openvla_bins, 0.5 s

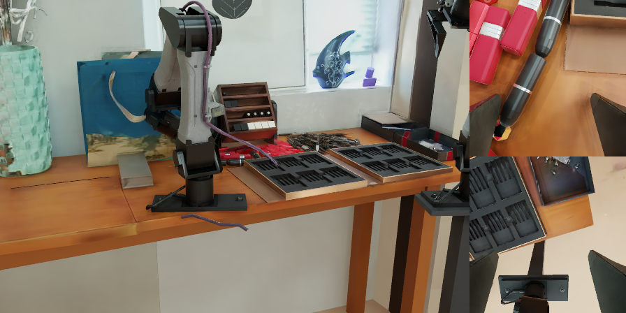R 575 -275 1288, -2 68 73, 100 0 2, 87. L -59 13 1318, 75 38 54, 45 29 -84, 85. Camera 444, 0 -95 -31

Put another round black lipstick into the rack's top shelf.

128 128 128 128 128 128 255 128 128 128 128 128 128 249
